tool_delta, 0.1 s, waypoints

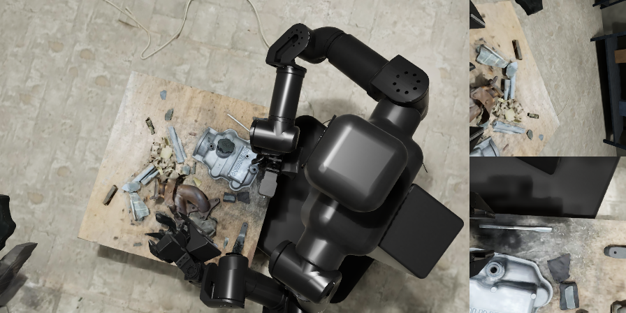R 125 1401 90, -5 98 -21, -97 0 26, 37. L -204 1199 -83, -57 59 57, 72 2 70, 105. Camera 1472, 0 100 10, 100 0 0

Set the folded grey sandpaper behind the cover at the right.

R474517494499495498519
